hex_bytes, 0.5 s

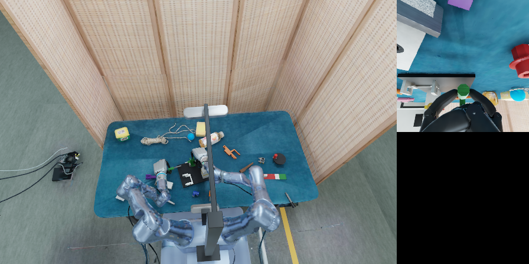R -47 1341 643, -66 73 -21, -30 1 96, 15, tips -28 101 105, -50 113 131, -52 87 95, -55 85 65, -70 83 53. L -198 1358 590, 66 71 25, -35 -1 94, 15, tips 19 102 110, 43 112 135, 38 76 82, 48 74 63, 62 70 51. Camera 1406, -1 84 54, 100 1 0

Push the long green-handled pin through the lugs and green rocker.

800800800800800800FFF8008008008008008008008008008008008008008008007A6814934800800800FFF800800800800800800800800800800800800800800800
